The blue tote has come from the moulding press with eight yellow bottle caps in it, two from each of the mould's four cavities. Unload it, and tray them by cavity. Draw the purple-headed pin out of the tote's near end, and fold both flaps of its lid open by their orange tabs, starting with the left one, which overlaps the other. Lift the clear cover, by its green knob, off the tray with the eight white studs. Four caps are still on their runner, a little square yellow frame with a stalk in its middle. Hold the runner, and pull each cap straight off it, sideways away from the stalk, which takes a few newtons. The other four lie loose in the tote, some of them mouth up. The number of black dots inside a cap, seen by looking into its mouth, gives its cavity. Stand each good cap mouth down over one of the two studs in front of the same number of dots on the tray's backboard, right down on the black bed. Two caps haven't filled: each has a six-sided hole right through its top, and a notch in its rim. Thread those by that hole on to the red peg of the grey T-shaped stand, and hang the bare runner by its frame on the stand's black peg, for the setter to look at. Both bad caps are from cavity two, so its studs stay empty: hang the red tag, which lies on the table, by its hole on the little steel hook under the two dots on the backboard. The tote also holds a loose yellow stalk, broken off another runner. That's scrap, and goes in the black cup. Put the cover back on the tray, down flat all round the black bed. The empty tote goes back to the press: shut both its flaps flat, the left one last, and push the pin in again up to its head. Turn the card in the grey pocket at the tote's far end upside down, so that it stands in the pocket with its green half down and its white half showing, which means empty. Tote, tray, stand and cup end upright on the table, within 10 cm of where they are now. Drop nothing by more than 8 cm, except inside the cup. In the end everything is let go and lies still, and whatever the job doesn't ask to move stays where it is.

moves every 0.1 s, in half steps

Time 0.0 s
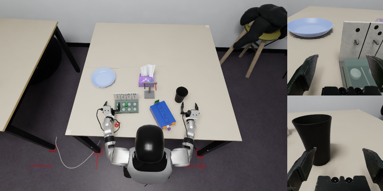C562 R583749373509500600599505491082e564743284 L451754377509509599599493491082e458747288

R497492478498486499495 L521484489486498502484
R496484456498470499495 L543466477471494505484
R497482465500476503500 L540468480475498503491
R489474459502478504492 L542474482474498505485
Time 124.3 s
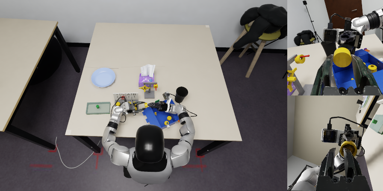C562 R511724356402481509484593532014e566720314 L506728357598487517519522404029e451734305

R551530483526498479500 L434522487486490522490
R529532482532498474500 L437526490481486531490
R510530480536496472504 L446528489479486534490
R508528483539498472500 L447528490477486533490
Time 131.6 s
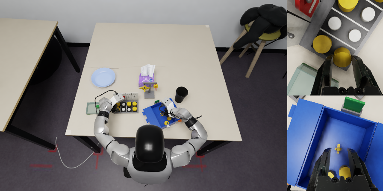C562 R536753357460582542575503566029e579715306 L459762367532593519552499415030e446714314

R493552502 L503502500500500500511
R496566505 L503502500500500500509
R509562512504502491500
R511538511504502491471
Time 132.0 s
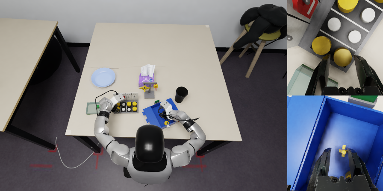C562 R534762356458582540575507566022e578719305 L459763367532593519552499415039e446715314

R508520509506500492471
R510508507505500494485
R508508506503500492493
R509508504503500492493
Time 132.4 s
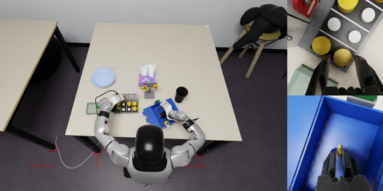C562 R534763357458581541575506566008e578719305 L459763367532593519552499415039e446714314

R508508503503500492493
R508468503502500494493 L494468498
R507428500 L491436496
R511406509502506501493 L495444496
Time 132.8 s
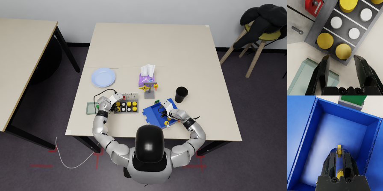C562 R538757358464582544576498565008e578717306 L457757367531593520553500415039e445712314

R509408512500512510493 L502476497
R515428514500514510493 L504498498
R524434521503520510493
R532438530506526509493
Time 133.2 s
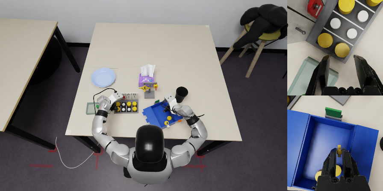C562 R543745362469581550583498556008e579712308 L458755366532593519553500415039e444711314

R534442534507526510493
R539442535507526510493
R543440536509528512493
R538444532507526510493e507464500
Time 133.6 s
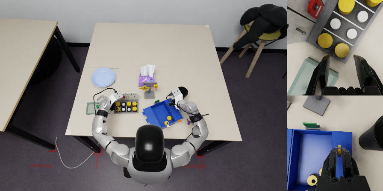C562 R551737369477577559592496540008e579708308 L458755367532593519553500415039e444711314

R541448532507528510493e508464499
R547450534509528512493
R541462529506526512493
R547462531509526512493
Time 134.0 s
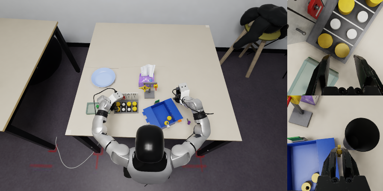C562 R561730375486574566597497523008e580703309 L458755367532593519552500415039e444711314

R547464531510526510493
R545466530511526509493
R535470524509520504493
R525484527508518503493 Le499488502
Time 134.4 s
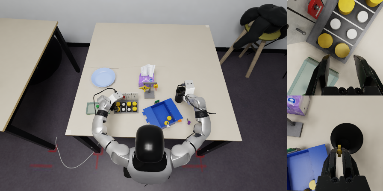C562 R567727379492572569599501510008e579702309 L458755367531593519552500415039e444711314

R514496528509516502493 Le499488502
R511502529509514502493 L500502497
R511498526509512502493 L497504498
R511500521506512502493
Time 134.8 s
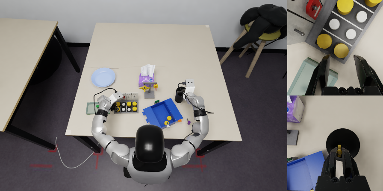C562 R569728383497570572600502502008e578703311 L458755366532593518552499415039e444709314

R508500519504510501493
R507500518506508499493
R507498518506508499493
R505494516507508500493
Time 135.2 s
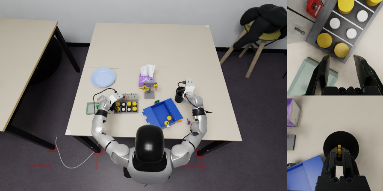C562 R570730385500569573600503497008e576704312 L458755366532593519552499415039e444709314

R504496511503504500493
R501490508
R501490506
R498490503
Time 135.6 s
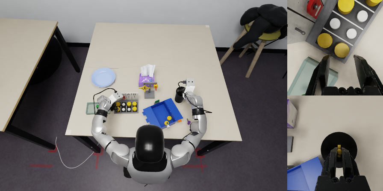C562 R571730386502569572600502495008e576704313 L458755366532593519552499415039e444709314

R498490503
R498490503
R498490503
R498492503
R499494502
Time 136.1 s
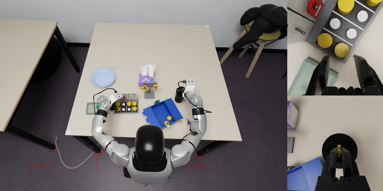C562 R570729386501568573600502496008e575703313 L458755366532593519552500415039e444709314

hold
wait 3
R501516511 L529496495
R504532521 L560492488501500498500
R509546527 L582488482
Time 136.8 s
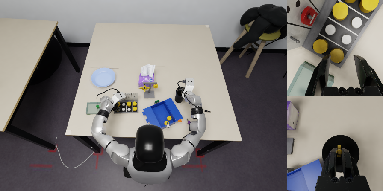C562 R570732388501568574600503497008e574704314 L464754365531593519552500415039e444709314

R508534519 L560492488501500496500
R507534513 L561494486
R504536511 L571492486502502494500
R500546510 L585490482
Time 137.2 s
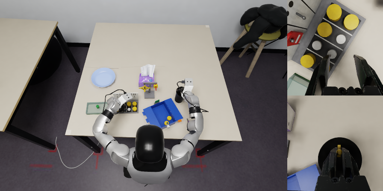C562 R571737391501567574600503496008e572705315 L475753363533592520552500414039e446710315

R505538504 L560490488
R504524501 L561492486501500496500
R503512500 L569488490
R502512497 L585486484
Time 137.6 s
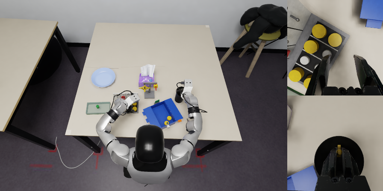C562 R571740392501567574600503496008e571707316 L487752361535591520551499414039e450712318

R501508498 L556488490502498497500
R500508497498500499514 L554488489
R501508498500502500512 L564488489504500495500
R500504497500500500509 L582488482
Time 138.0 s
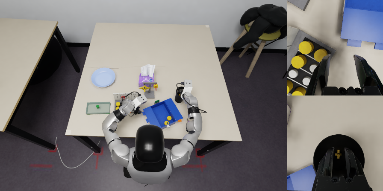C562 R571741391502568574600502496019e571707315 L499750358537591521551499414039e457715321

L552488492
R497498500 L553488490502498497505
L563490490502498497505
L587490476498502493500
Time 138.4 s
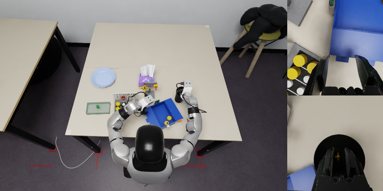C562 R571741391502567574600502496019e572707315 L509748357537590524552502414043e464714324

L560494481496502495500
L559496479
L568492484501500496500
L585492477499502494500
